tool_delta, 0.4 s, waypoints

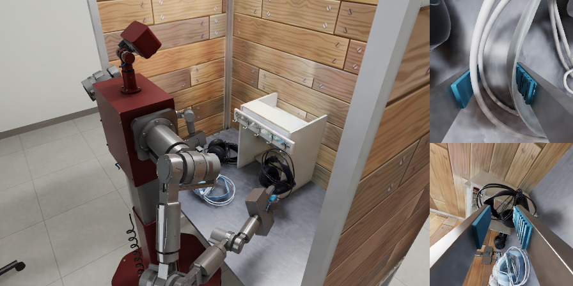R 223 788 808, 50 10 86, 30 91 -28, 30. L -100 1035 1334, 16 97 -17, -72 0 -70, 46. Camera 1057, 0 56 83, 100 0 0

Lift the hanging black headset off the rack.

R509487538520498547491 L501499500500501501455
